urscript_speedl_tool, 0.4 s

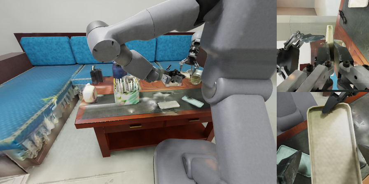R 367 320 786, -33 79 -52, -91 -13 39, 88. L 337 318 723, 90 22 38, -19 98 -10, 8. Camera 550, 0 53 85, 100 0 0

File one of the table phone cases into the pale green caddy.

speedl(in_tool([-0.018, -0.096, -0.115, -0.01, 0.01, 0.00]), a=5) # right
rq_move(0) # right
speedl(in_tool([-0.063, -0.029, -0.098, 0.16, -0.38, -0.53]), a=5) # left
rq_move(255) # left
